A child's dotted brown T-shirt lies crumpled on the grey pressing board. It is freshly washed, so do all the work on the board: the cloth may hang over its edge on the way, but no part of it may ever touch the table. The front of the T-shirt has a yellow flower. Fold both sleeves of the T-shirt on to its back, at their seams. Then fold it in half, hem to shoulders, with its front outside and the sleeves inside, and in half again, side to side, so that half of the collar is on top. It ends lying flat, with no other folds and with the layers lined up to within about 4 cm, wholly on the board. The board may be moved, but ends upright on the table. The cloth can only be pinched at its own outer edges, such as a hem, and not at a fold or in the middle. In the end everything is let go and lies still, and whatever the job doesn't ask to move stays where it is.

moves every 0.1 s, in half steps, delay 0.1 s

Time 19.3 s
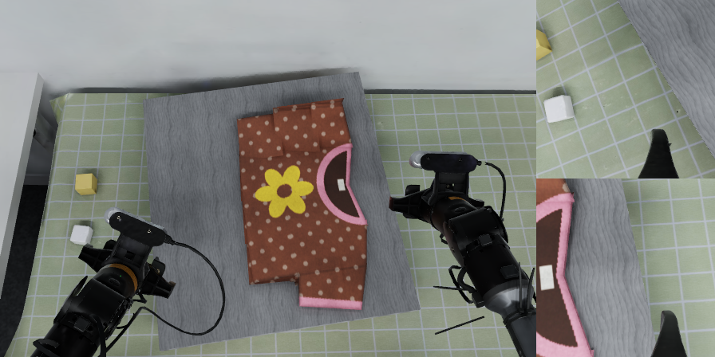C568 R566703332498584554600505497046 L447704300498589546592520465044

R386532583468504499500 L438490467515468469500
R385550569468506497500 L445490471519468471500
R402562547474506495500 L459490478519474477500
R419568530478506495500 L467492484517478483500
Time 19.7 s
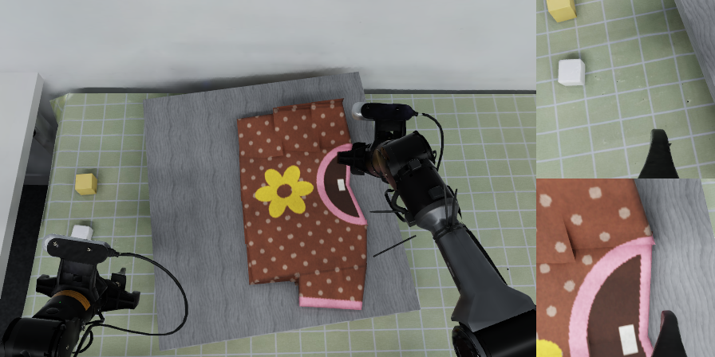C568 R547709348499592540600504495046 L436702294503585553599505486044

R455546512486504497500 L484496493512488489500
R482522505492504496500 L494500500506496494500
R496504500 L498502504
R502496500 L500502504
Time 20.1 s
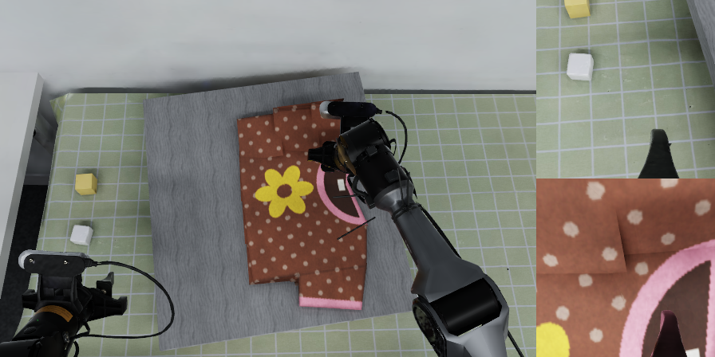C568 R538717351501595532600501494046 L433701292504582557600500493044

L500502504
L500504504
L500504504
hold
